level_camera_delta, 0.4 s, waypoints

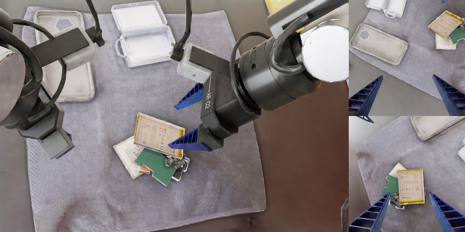R 228 641 267, -48 87 -10, 21 22 95, 76. L 29 629 265, 40 86 31, 61 0 -79, 103. Camera 711, 30 87 38, 94 -33 0

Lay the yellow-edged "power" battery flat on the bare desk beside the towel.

R491502498496494500498 L500500500500500500500
